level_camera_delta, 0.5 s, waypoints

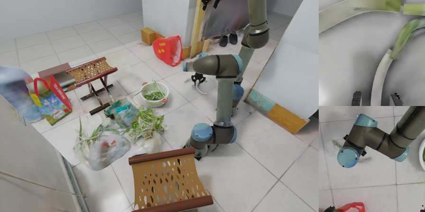R 313 316 1112, -10 98 18, -87 0 -50, 87. L 369 995 1185, 0 100 0, 97 0 -24, 32. Camera 1014, 0 74 67, 100 0 0

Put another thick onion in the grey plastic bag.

R500500500500500500501 L500504499500500500476
